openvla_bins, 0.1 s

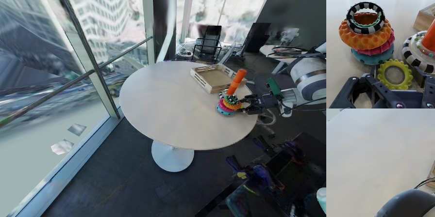R 439 -14 647, -76 17 62, 38 -66 64, 75. Camera 466, 2 -69 -72

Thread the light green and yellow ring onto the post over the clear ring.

128 128 128 128 128 128 217
